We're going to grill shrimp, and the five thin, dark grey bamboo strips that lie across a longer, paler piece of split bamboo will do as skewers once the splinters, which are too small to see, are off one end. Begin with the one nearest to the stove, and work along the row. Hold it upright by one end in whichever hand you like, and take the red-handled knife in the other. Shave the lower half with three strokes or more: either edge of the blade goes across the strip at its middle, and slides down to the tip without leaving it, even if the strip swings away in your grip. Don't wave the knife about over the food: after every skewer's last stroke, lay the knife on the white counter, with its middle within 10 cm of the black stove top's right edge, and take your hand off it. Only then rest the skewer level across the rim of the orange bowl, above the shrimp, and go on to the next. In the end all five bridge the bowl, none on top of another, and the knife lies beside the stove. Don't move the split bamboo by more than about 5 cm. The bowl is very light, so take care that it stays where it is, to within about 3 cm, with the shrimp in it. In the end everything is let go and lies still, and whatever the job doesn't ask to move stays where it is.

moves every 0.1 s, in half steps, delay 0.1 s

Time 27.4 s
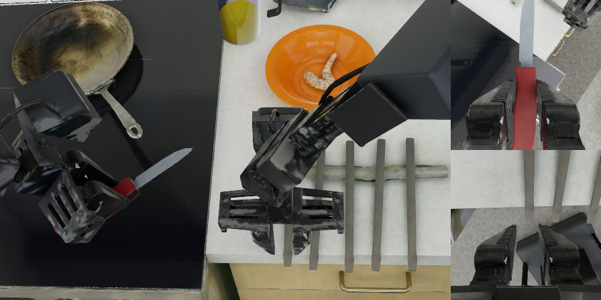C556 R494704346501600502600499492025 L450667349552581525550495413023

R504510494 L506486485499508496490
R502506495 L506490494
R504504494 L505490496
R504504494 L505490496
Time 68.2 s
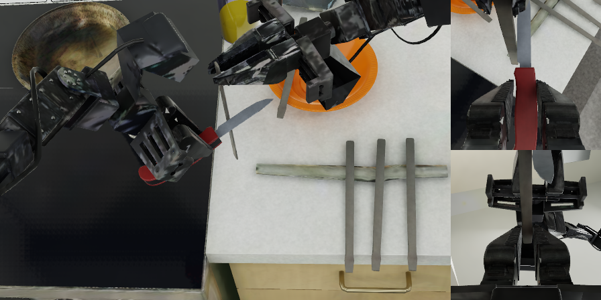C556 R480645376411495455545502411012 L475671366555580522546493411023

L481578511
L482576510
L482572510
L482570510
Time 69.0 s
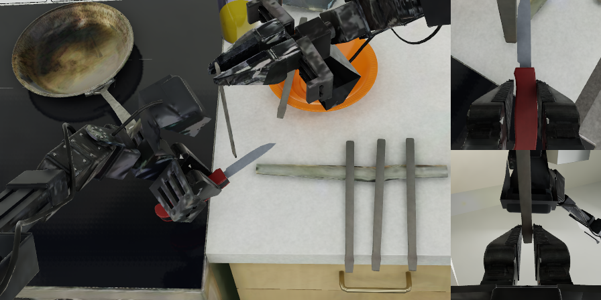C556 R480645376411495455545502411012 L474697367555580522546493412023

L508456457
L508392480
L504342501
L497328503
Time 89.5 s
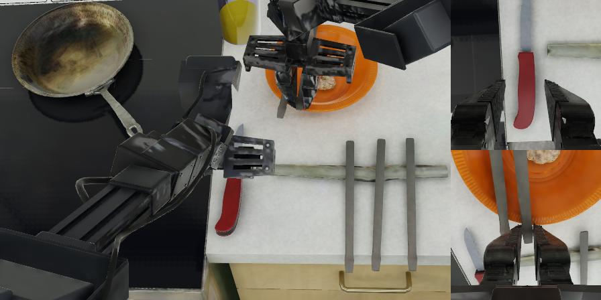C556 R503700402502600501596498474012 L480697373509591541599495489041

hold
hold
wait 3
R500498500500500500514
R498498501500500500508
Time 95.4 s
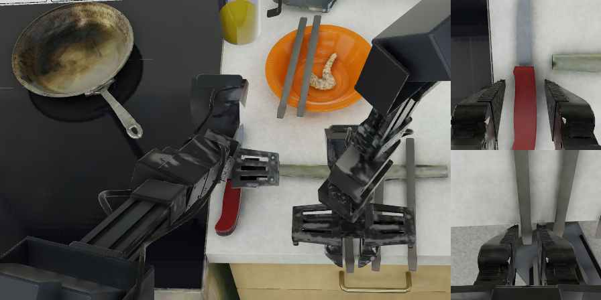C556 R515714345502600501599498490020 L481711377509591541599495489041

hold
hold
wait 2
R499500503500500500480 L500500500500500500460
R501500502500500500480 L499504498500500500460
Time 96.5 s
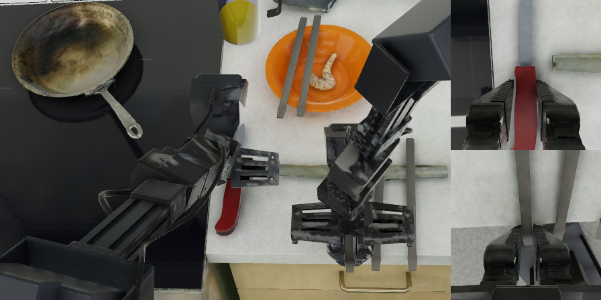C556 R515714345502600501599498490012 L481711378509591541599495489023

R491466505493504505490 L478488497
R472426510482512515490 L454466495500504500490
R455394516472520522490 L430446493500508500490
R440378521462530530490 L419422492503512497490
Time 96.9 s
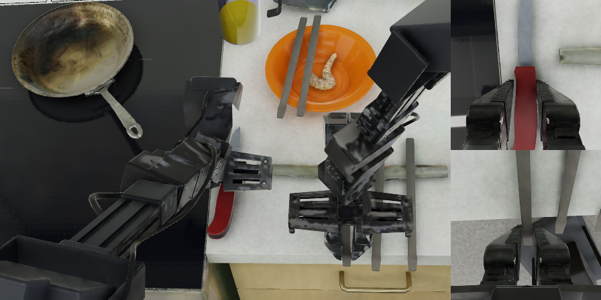C556 R513707346498600493599501488012 L477710376510591540599496485024

R435376525455532535490 L413412488507514495490
R434382529451532536490 L424408478508520493490
R435386533451530536490 L439408466508528493490
R437390539452528538490 L453410457509534490490
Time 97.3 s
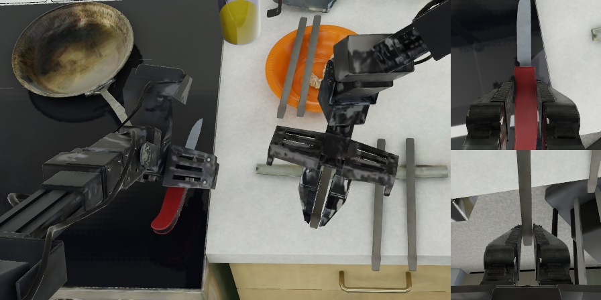C556 R503688351476592468594513467012 L462698373516590540596495472023

R442396541454526537490 L460410452509536489490
R449406541451526536490 L473418448508536487490
R451414542449528537490 L482422447506536487490
R454418545449528537490 L499430448506538487490
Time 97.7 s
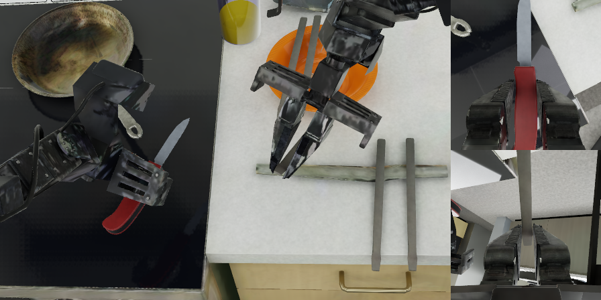C556 R494670360451572451582520447012 L455685364530587538584494447023

R457420547449526537490 L510434450507540489490
R461426547449526537490 L528440459507542489490
R464430549450526539490 L541442465505542490490
R466434548450528539490 L560450479505540490490
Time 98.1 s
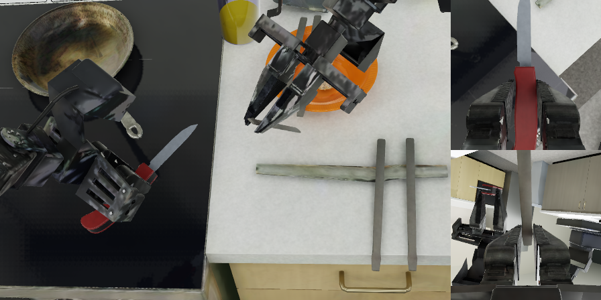C556 R488658369430543443568515428012 L456674357544584533567494426023

R467436545450528539490 L578454492506538492490
R467444533454526537490 L592462515506528492490
R465450521456526537490 L607470528504522494490
R468462505467518526490 L589488524501514496490
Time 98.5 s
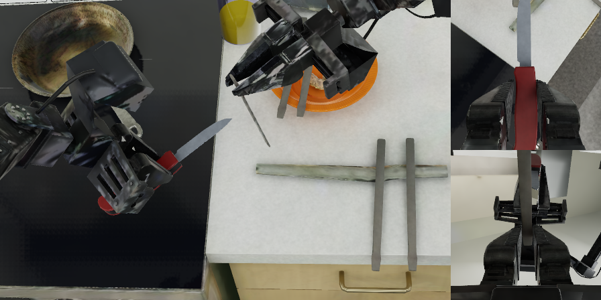C556 R484650377415511449552505414012 L466667358552581527552495414023

R473474490475512519490 L565500518497508497490
R481484483485504512490 L534504507
R488492485489500506490 L518506502
R494494489493500505490 L512506498
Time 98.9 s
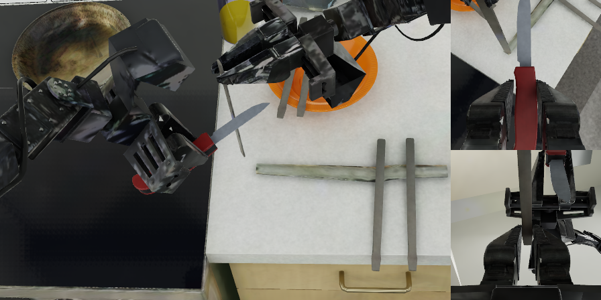C556 R481646377410497456544499410012 L474666361554581525547495412023

R494496489 L513504495
R494496489 L515506495
R495494491 L515506495
R495496491 L511504496
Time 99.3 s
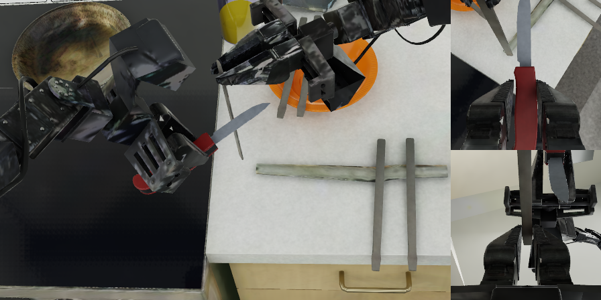C556 R481646377410496456544498410012 L474666361554581524547494412023

R495496493 L508500497
R497496497 L504500499
hold
hold
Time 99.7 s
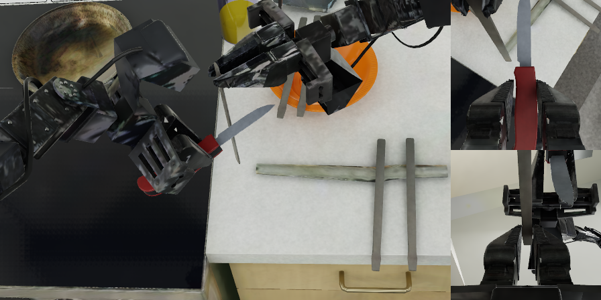C556 R480646376410495456544497410012 L476666361555580523547493412023

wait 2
L494498513
L488498525
L482498534
L474500534
L474510524
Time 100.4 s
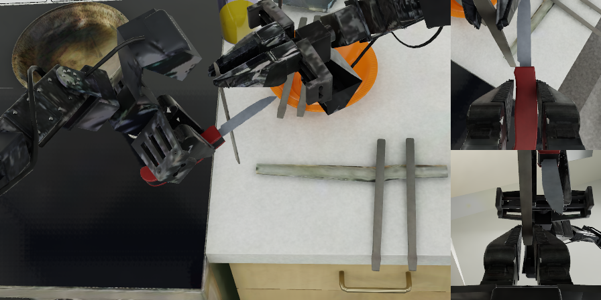C556 R480646376410495456544497410012 L476666364555580522546493411023

L477520514
L480544509
L480562509
L481574511
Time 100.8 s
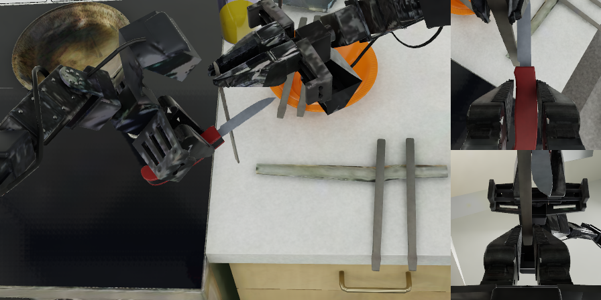C556 R480646376410495456544497410012 L476671366555580522545492411023

L478578510
L478580510
L478578510
L479574512
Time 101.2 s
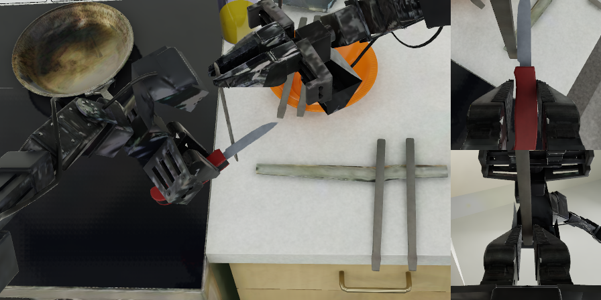C556 R480646376410495456544497410012 L476685366555580521545492411023

L481572511
L480568509
L480562509
L492538484
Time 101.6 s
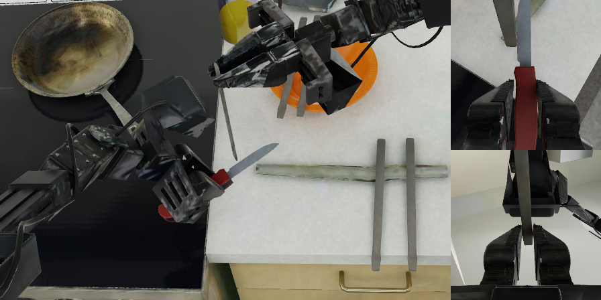C556 R480646376410495456544497410012 L475698367555580522546492411023

L507518453
L506458458
L505394479
L503344501
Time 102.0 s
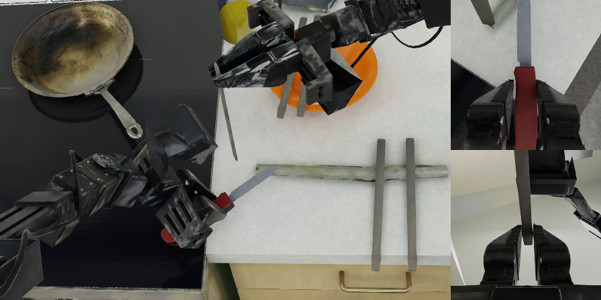C556 R480646376410495456544497410012 L476697361555581522548492412023

L496328506
L489344510
L486364513505504502490
L482412527505504502490
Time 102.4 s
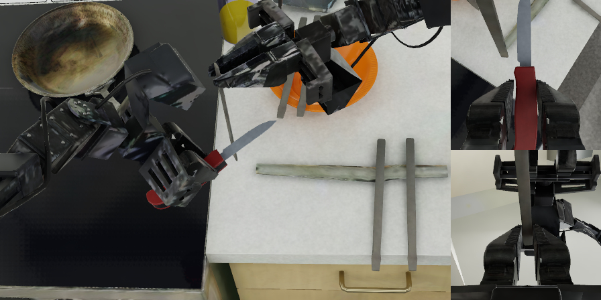C556 R480646376410495456544497410012 L476675362555580522548491413023

L476448540505502502490
L475482532
L478510516
L479540512
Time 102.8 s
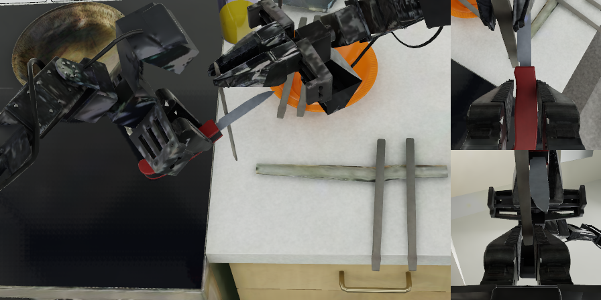C556 R480646376410495456544497410012 L476667366555580522545493411023

L477560512
L477574512
L475578513
L477578512
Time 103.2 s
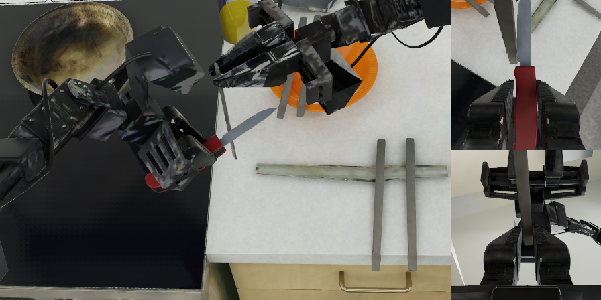C556 R480646376410495456544497410012 L475678367555581521545493411023

L477578514
L477574512
L477570512
L479564512
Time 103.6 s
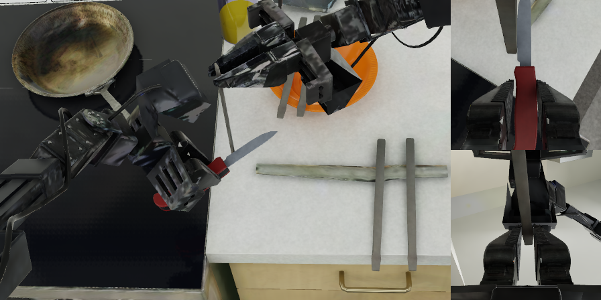C556 R480646376410495456544497410012 L475692368555581521545493411023

L481562511
L497538478
L514518442
L514458449
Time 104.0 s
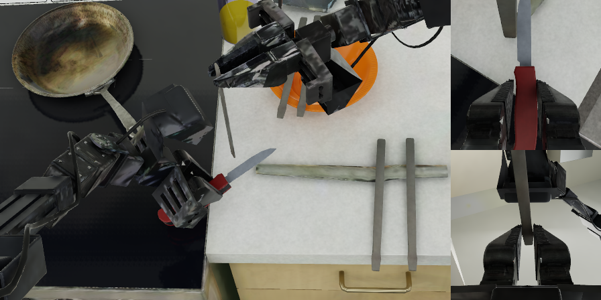C556 R480646376410495456544497410012 L474702366555581522546493412023

L512392475
L503342501
L494326506
L487344511
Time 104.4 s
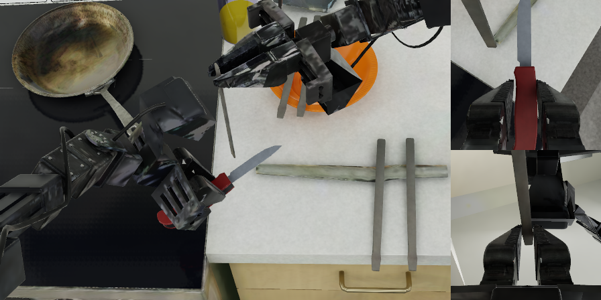C556 R480646376410495456544497410012 L476683362555580523548492412023

L484364514
L479412531
L473448543507500502490
L473482533
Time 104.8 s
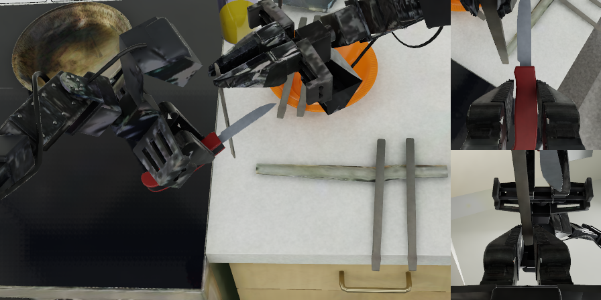C556 R480646376410495456544497410012 L476668365555581522546492411023

L474510517
L477542512
L477562512
L477574514
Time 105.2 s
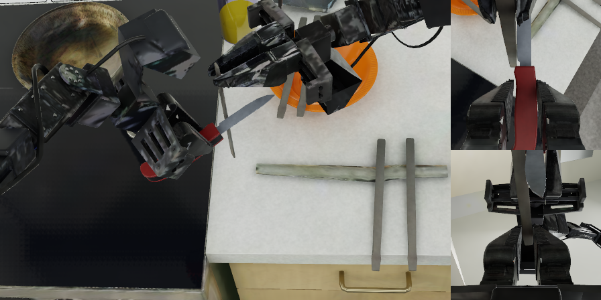C556 R480646376410495456544497410012 L475671367555580522545493411023

L477576514
L477576514
L477578512
L477574512
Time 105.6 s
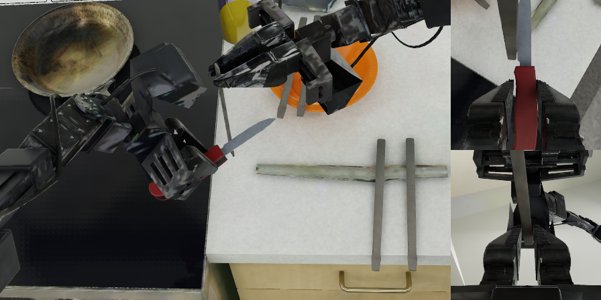C556 R480646376410495456544497410012 L475685368555580522545493411023

L479570512
L477566512
L479562514
L496538476
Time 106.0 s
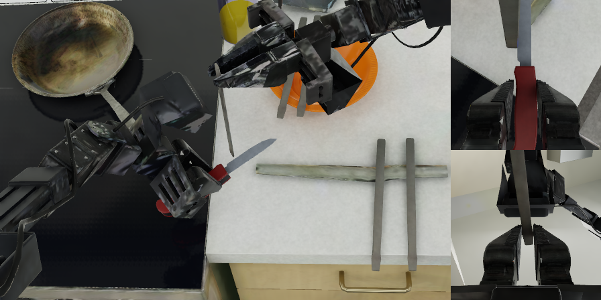C556 R480646376410495456544497410012 L474698369555580522546493411023

L516516437
L514456444
L514390474
L504342499
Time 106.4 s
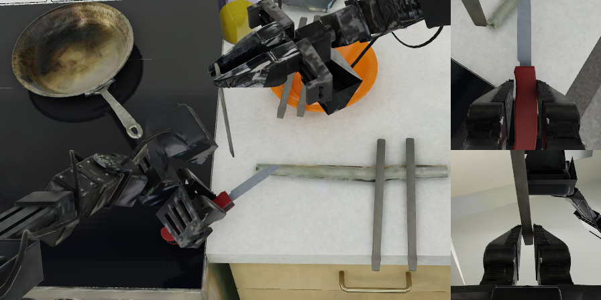C556 R480646376410495456544497410012 L476700362554581523547493412023

L493330505
L491346503
L492364501
L494414500
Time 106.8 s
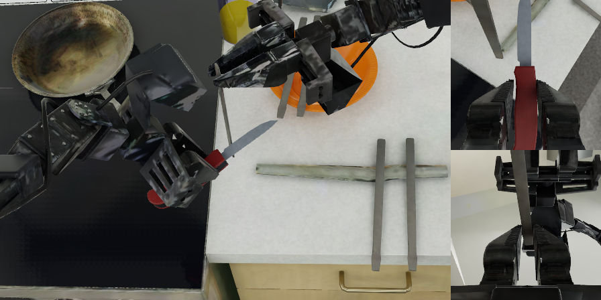C556 R480646376410495456544497410012 L476675362555580523548492413023

L495448504
L497472503
L497478503
L498478505
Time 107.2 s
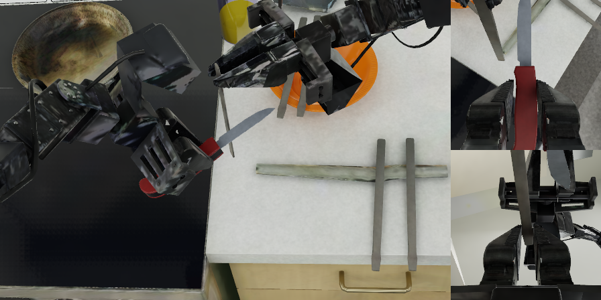C556 R480646376410495456544497410012 L475669362555581522547492412023

L498478505
L497482503
L498490501
hold
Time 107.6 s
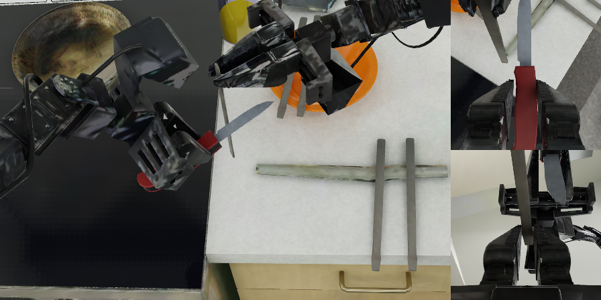C556 R480646376410495456544497410012 L475666362554580524547494412023

hold
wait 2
L493500509
L486500520
L481502530
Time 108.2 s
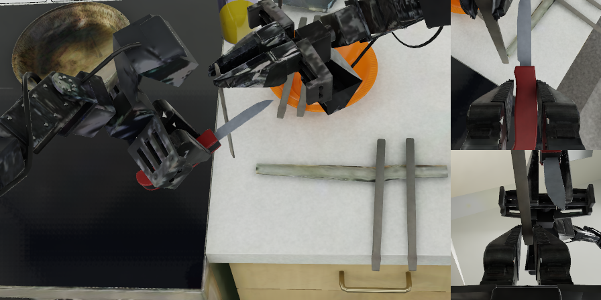C556 R480646376410495456544497410012 L475665363554580524546495412023

L478510533
L478530522
L481538513
L482562510
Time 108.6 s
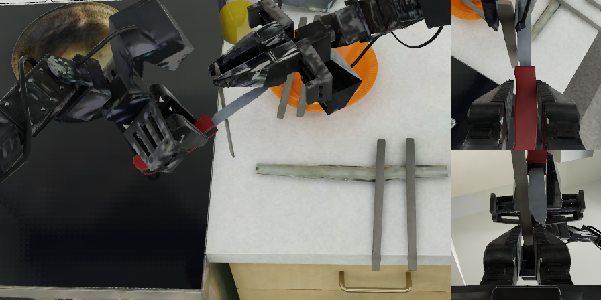C556 R480646376410495456544497410012 L474665366555580524545495411023

L482582510
L481594513
L481598511
L482598510
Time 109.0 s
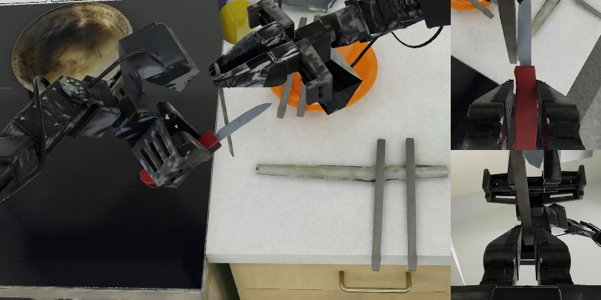C556 R480646376410495456544497410012 L474675367555580523545495411023

L481596511
L479594512
L479590512
L480586509
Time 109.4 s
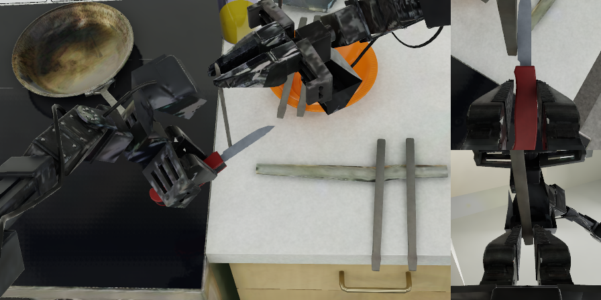C556 R480646376410495456544497410012 L474689368555580523545495411023

L478582510
L483566500
L488550489
R515500507505498496490 L494532489
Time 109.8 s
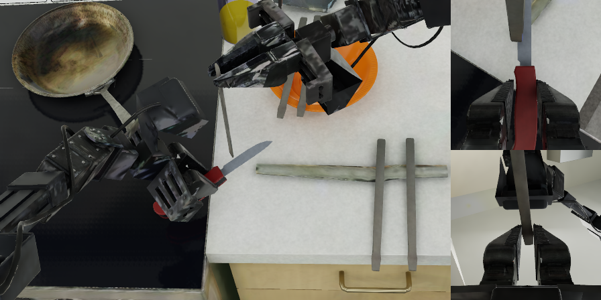C556 R480646376410495456544497410012 L473698370555580524546496411023

R529498515508496493490 L495530485
R550500534524488483490 L497528486492492501490
R566500551538484474490 L499526490490486501490
R563510554548480467490 L505522496489470504490
